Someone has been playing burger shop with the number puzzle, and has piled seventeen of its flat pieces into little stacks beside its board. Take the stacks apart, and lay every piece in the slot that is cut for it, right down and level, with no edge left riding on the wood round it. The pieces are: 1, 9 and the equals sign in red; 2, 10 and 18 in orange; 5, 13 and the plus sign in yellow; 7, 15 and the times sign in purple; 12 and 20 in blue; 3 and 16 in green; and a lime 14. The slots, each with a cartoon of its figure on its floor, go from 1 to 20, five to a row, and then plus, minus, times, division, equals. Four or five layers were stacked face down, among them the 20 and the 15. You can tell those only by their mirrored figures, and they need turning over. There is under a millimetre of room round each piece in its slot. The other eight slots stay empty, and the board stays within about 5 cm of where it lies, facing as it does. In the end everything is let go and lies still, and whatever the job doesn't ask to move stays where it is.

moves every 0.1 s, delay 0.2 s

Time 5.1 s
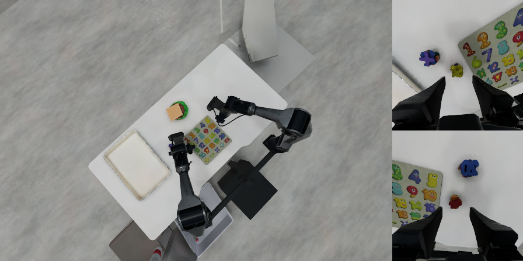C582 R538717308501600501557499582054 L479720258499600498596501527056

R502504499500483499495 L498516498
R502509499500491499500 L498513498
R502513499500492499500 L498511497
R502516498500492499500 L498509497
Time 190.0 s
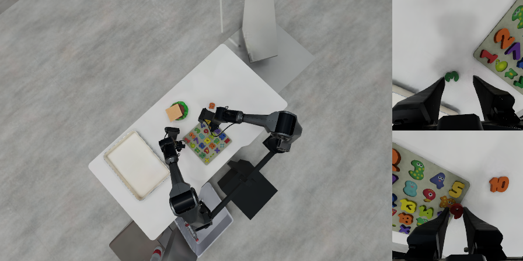C582 R526725298500600501546499589027 L464727265498600499599502486060

R484498485499517500500 L498500500
R486498486499515500500 L498500501
R487499487499514500500 L498500501
R487499487500514500500 L498500501
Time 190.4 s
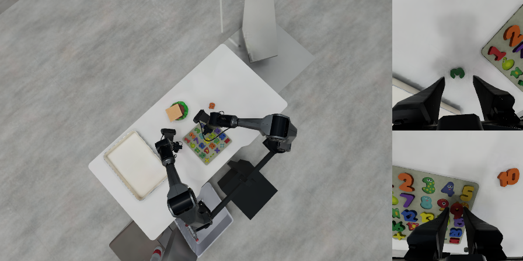C582 R519725293500600501565500576027 L461727264498600499599502489060

R489499488500512500500
R492501490500509500500
R495503493500507500500
R496505495500505500500
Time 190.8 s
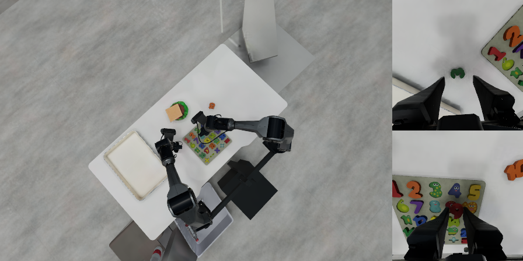C582 R516726289500600500575500566027 L461726264498600499599502489060

R496506496500505501500
R496506495500505501500
R496505496500504501500
R498503496
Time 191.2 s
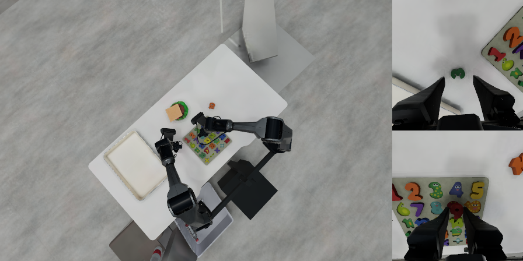C582 R515728288501600500579499561027 L461726264498600499599502490060

R499502497
R499501498
R499501498
R499501498
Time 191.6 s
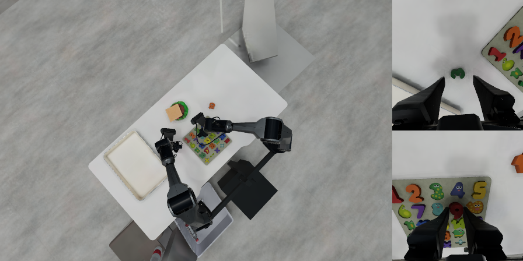C582 R515728287500600500580499560027 L461726264498600499599502490060

hold
hold
hold
hold
hold
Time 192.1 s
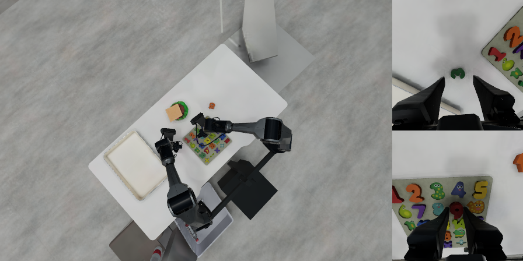C582 R514729287500600500581500559027 L461726264498600499599502490060

R500503499 L500500500501485499495
R499506498499499500500 L500500500501470499495
R499506498 L500507500501470499492
R501505498 L500512501500478499492
R501503499 L500512500500488499495
R501502499 L501513500500494500500
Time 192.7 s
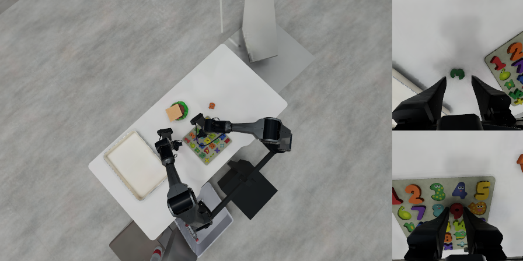C582 R514730286500600500581500559027 L461727264499600499599501516051

L500511500
L500510500
R501501500500499499514 L500509499
R501501500 L500508499
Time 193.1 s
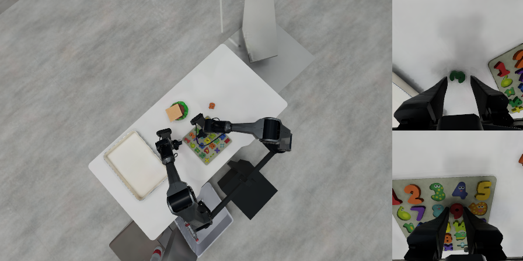C582 R514730286500600500581500559027 L461730264499600498597501523049

R500501499500499499496 L500507499
R499501498500499500492 L500506499
R497500498500500500495 L500505499
R496499498 L500504498
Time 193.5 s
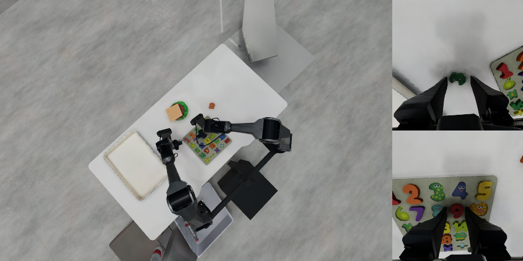C582 R514731286501600500580500559033 L461732264499600498597501523049

R497499499500500500504 L500503498
R498498500 L500503499
R498498500 L500502499500501500495
R498498501 L500501500500501500495
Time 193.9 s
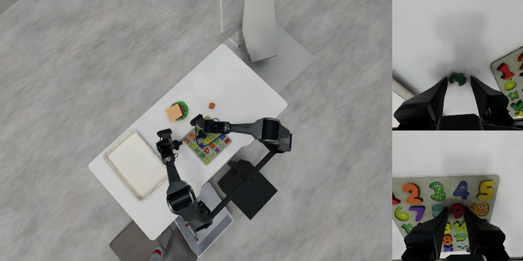C582 R514732285501600500580499560033 L461733264499600498597501523049

R498498501 L500501499500501500492
R498498500 L500501500500500500492
R498498500 L500500500500500500492
R498498501 L500500500500500500492
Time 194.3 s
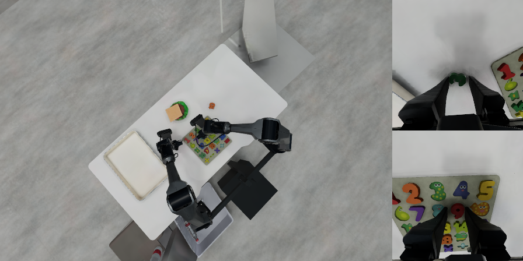C582 R514732285501600500580500560034 L461733264499600498597501523040

L500500500500501500492
L500500500500500500495
L500500500500500500495
L500500500500500500506
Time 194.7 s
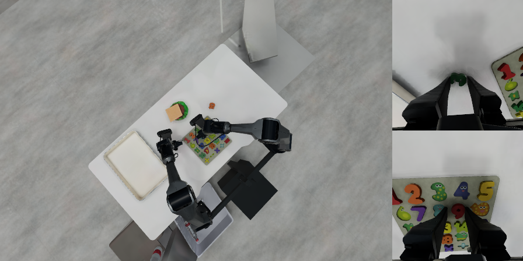C582 R513731285500600500580500560034 L461733264499600498597501523035

hold
hold
hold
R500492500
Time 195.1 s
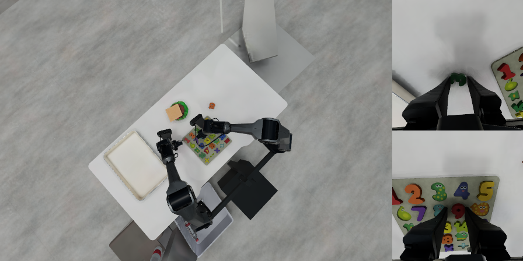C582 R513731285500600500580500560034 L461733264499600498597501523035

R500484500500499500500
R505482513500500500525
R509482525500502500525
R513486536500504501513 L500493500
R516489543500506501500 L499486500500501500500
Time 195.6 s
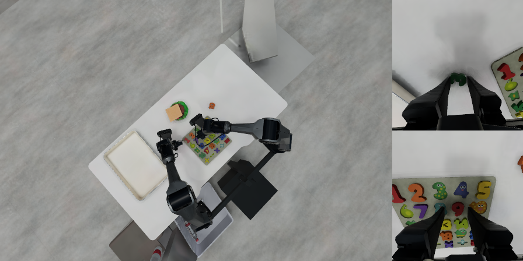C582 R514728286501600500580499560052 L461733264499600498597501523035

R517492540500505500500 L500482500
R519495539500505500500 L507479507501506500500
R520496539500505499500 L515479514502511501500
R520496538500505499500 L519480518502513501500
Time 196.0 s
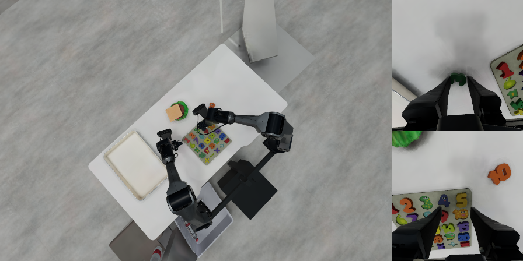C582 R517725300500600500584500555059 L461732264500600498597501523035

R520495539500504499500 L528484522501516500500
R519494540500504500500 L532488524501518500500
R517494538500504500500 L532492522501517500500
R515494536501504500500 L535496522500518500500
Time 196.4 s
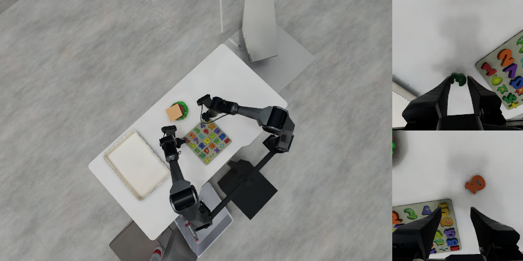C582 R523725312501600499587500550059 L467727269499600499600501509035

R514495534501503500500 L536497523500519500500
R513497527 L532497520500517500500
R512499522500502499500 L533496521500517501500
R511500518 L534496522501517501500
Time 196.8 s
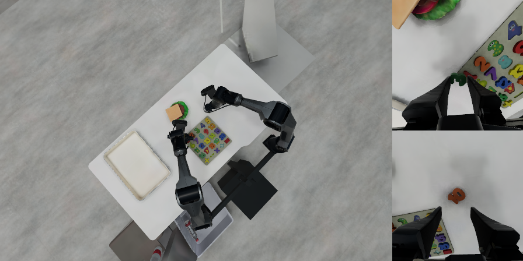C582 R528723324500600500589500545059 L478726276499600501599501489035

R509500515 L532496521501517501500
R507500510 L530497518501515501500
R505501505 L525497515501513501500
R504501502 L521497513501511501500
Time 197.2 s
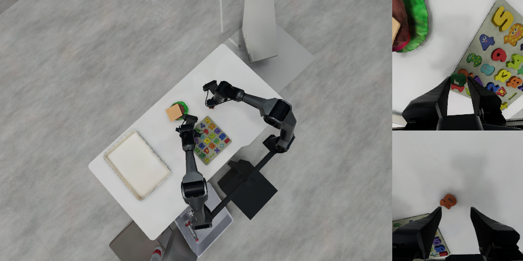C582 R530723329500600500590500544059 L489726283499600502596501471035

R503501501 L518497511501509501500
R503501501 L514497508501507501500
R503501501 L510500505499506501500
R503501501 L507502503499505500500
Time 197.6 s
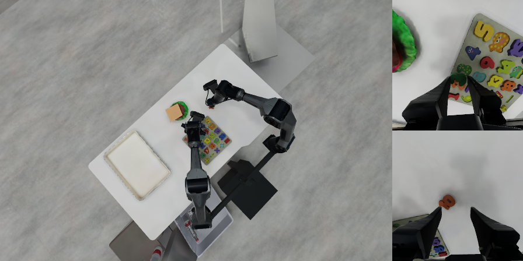C582 R531723330500600500590500544059 L496727287499600504592502461035

R503501501 L506504502498504500500
L506505501498504500500
L507505501498504501500
L507503501498504501500
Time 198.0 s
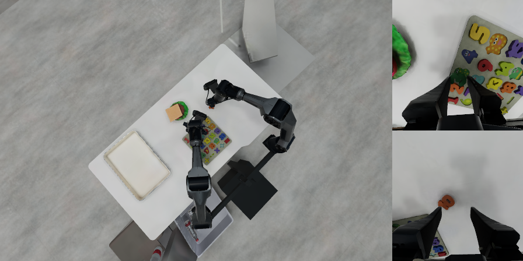C582 R531723330500600500590500544059 L498728288499600503590502457035

L505500501499503501500
L503498501
L502497501
L502497501
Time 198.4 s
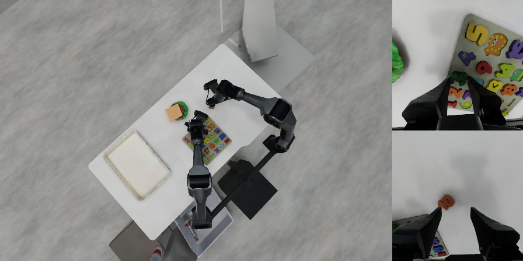C582 R531723330500600500590500544059 L500731288500600501589501455035

L501496501
L501497501
hold
hold
hold
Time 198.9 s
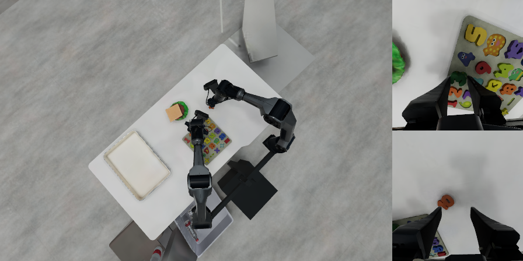C582 R531723330500600500590500544059 L500730288499600501589501454035

hold
L501503499
L502506498499500499500
L501506498
L501506497
L500505498
L500504498
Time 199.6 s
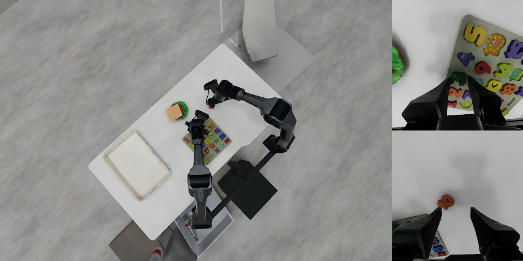C582 R531723330500600500590500544059 L500730288499600500589501454035

L500504498
L500504498500500499514
L500504498
L500503499500500499496
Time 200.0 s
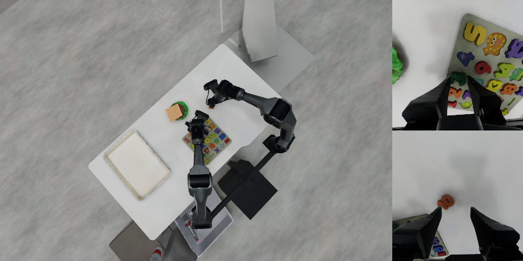C582 R531723330500600500590500544059 L500731288499600500589501454038

L500500501501499499492
L500500501501499499495
hold
hold
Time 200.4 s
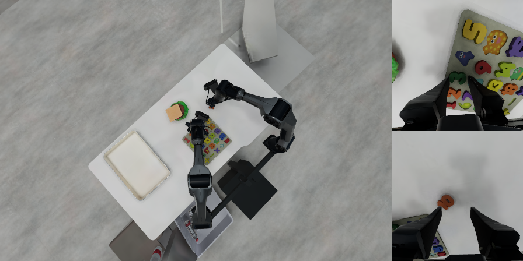C582 R531723330500600500590500544059 L500732287499600499588500453039

hold
L501499500
L502499499
L503499498
L503498498
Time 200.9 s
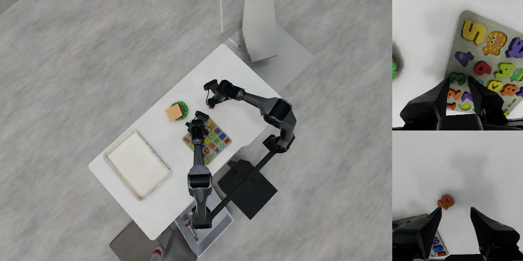C582 R531723330500600500590500544059 L501732287500600499588500453039

L502498499500500500504
L501498500
L501498500
L501498500
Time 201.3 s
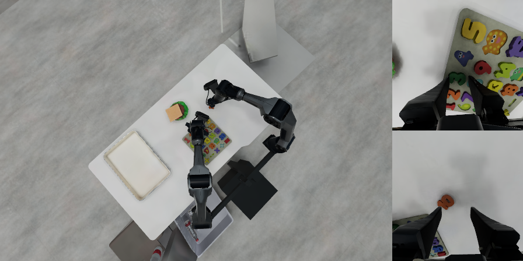C582 R531723330500600500590500544059 L501732287500600500588500453041

L501498500
L501498501
L501498501
L501498501
L501498501
L501498501
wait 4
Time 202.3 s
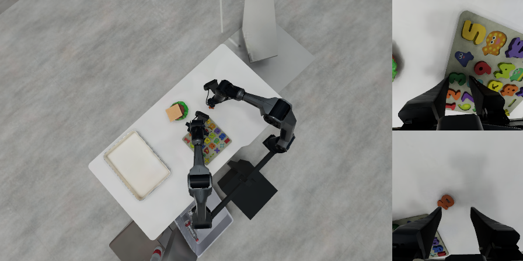C582 R531723330500600500590500544059 L501732287500600500588500453042

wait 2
L500491500501499500500
L500483500502499499500
L494477489504496498518
L488476478506493496518
L488486481505494497509
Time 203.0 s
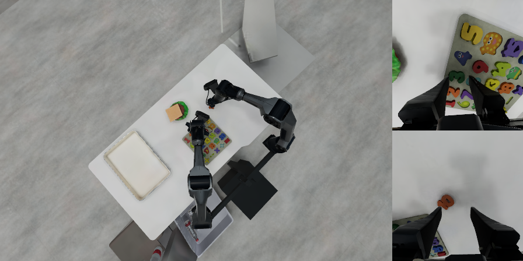C582 R531723330500600500590500544059 L501729287500600501589500453046

R494501497 L484492478505494497500
R488503494 L484494471505494497500
R486504493 L486495470504494497500
R483503492 L486494468505493498500
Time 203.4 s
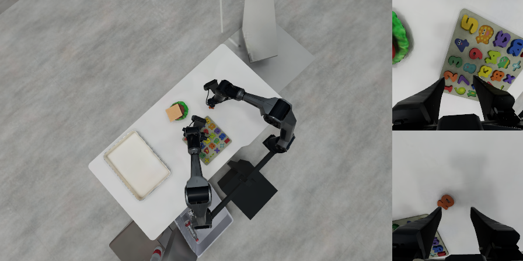C582 R531724330501600500590500544059 L498722279504600506592498460060

R482503492500501501500 L485495466505493498500
R482502492 L484495464505492497500
R487501494 L483494463505492496500
R491500496 L482493463505491496500
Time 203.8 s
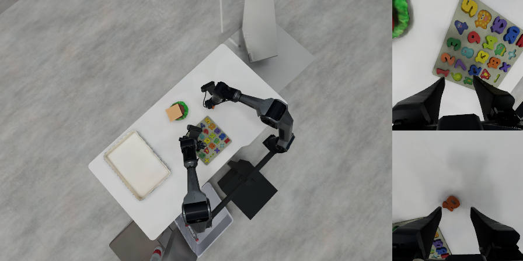C582 R527725328501600499590499544059 L494719267507599510594497467060

R494499498 L482493463505491496500
R495499498 L483493463505490495500
R495498498 L484493462506489495500
R495498498 L485493461506489495500
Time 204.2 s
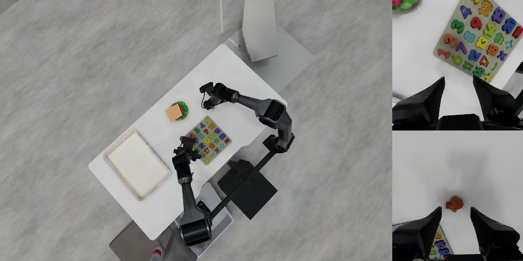C582 R526726327501600499590499544059 L488715255511598516597493477060

R496499499 L484495460505488495500
R497500499 L484496460504487495500
L484497461504487495500
L484496461503486493500
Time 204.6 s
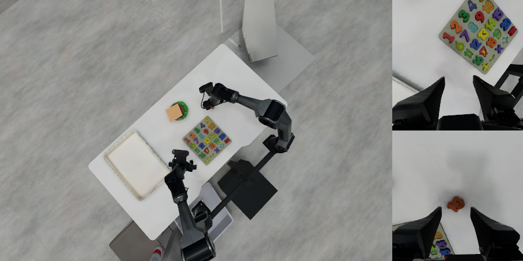C582 R525726327501600500590500543059 L483712242515596523599487491060

L484495460502486492500
L487496463501488492500
L492497467501489492500
L496497472502491493500
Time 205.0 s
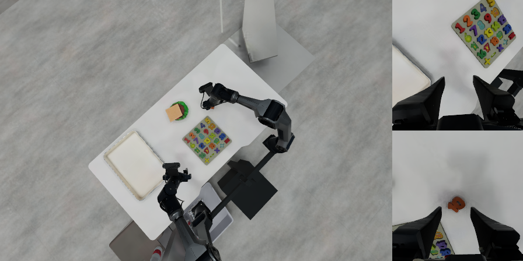C582 R525726327501600500590500543059 L476709230516594531598481507060

L499498476502492493500
L500498480502494494500
L500500485501495495500
L501500488501496496500
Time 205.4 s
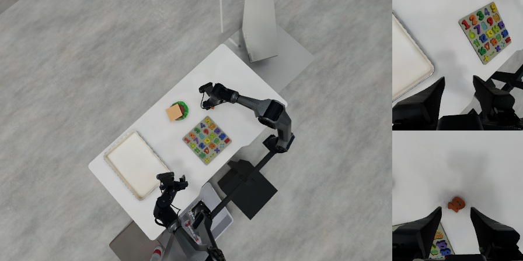C582 R525726327500600500590500543059 L473707222519592535595474518060

L502501489501496497500
L503501489502496497500
L502500489502496497500
L502500489502496496500
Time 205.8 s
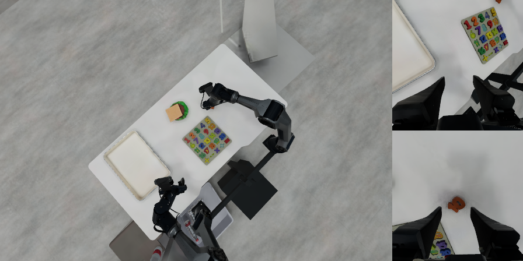C582 R525726327500600500590500543059 L472706218519591538593471523060

L503501491501497496500
L504502494500499497500
L504503496
L503503497
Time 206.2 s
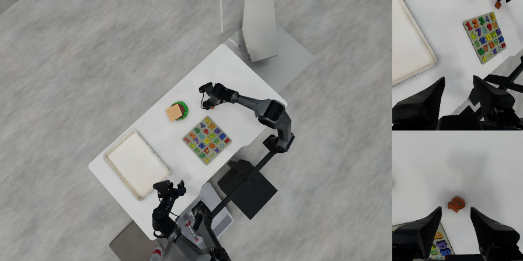C582 R525726327500600500590500543059 L472705215519589541591468526060

L503503497
L503503498
L503503498
L501502499
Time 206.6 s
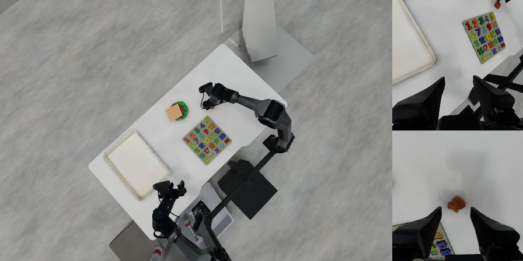C582 R525726327500600500590500543059 L472705215520589540591468526060

hold
hold
hold
R500500500501482500500
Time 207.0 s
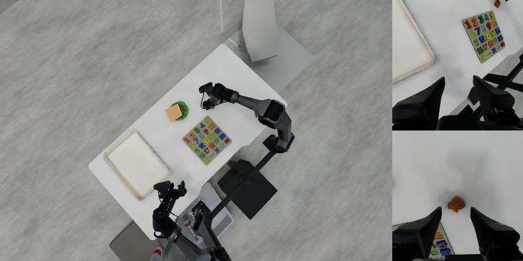C582 R525726327500600500590500543059 L473705215521589540591467526060

R500500500501464500500
R500505500501464500500
R500509500501475500500
R500512500500486499500
R500510500500493499500
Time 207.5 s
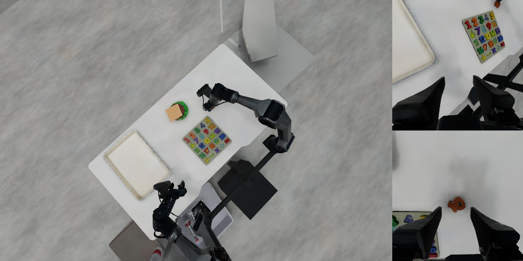C582 R524726327500600500573500568059 L473705215521589540591467526060

R501510500500496500500
R500509500
R500509500
R501509500
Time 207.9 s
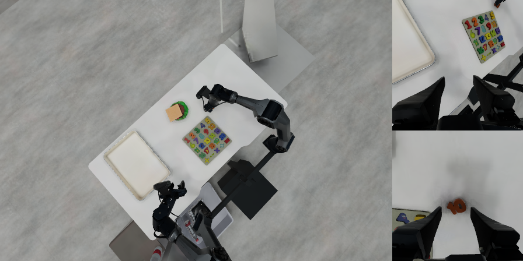C582 R524729327501600499568500573059 L473705215521589540591467526060

R501509500
R501508500
R501507500
R502505500500499500495
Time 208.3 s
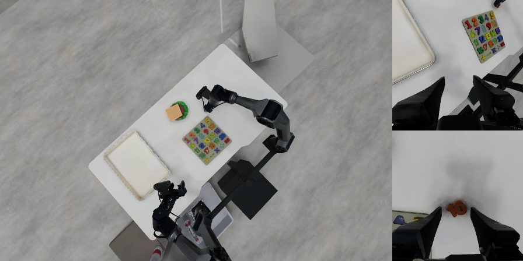C582 R524730327501600500568500574059 L473705215521589540591467526060

R502504500500499500495
R502503500
R502503500
R501503500
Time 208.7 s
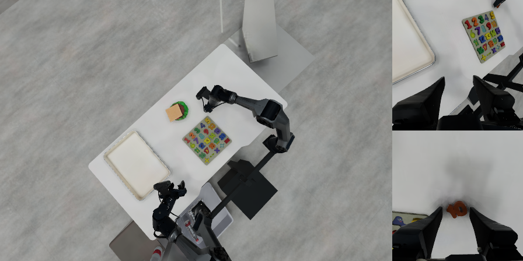C582 R524731327501600500568500574055 L473705215521589540591467526060

hold
R500500501500500500495
R501500500500500500495
R501500500500500500492
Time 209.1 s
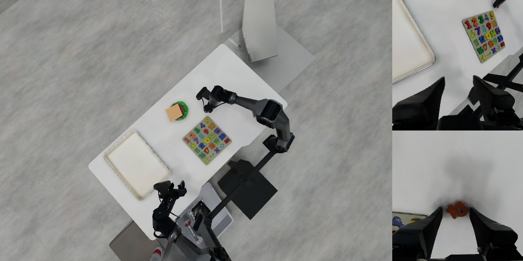C582 R524732327501600500567500574054 L473705215521589540591467526060

R500500500500500500492
R500499501500500500492
R500499501500500500492
R500499501500500500495
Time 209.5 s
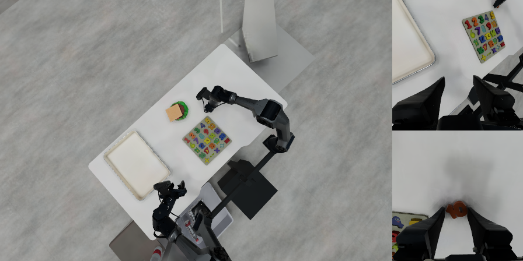C582 R525732327501600499567500574045 L473705215521589540591467526060

R499499500500500500495
R499499500500500500506
hold
hold
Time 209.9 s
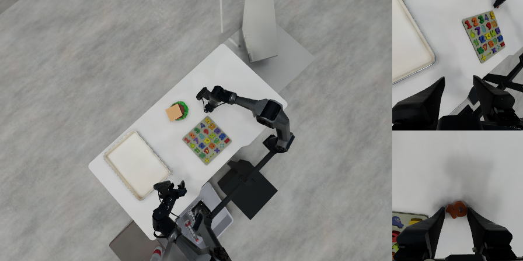C582 R525732327501600499567500574045 L473705215521589540591467526060

hold
hold
hold
hold
